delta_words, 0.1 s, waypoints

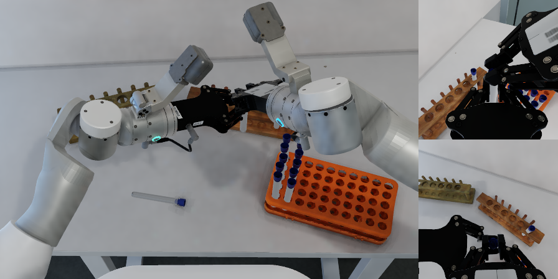R 42 624 517, -34 64 69, 90 0 44, 14. L 41 653 516, 86 29 42, 44 0 -90, 12. Camera 878, -2 83 56, 100 3 0

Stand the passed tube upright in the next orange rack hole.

R right 0 tipright 1 close 14 L up 1 near 1 tipaway 0 close 12
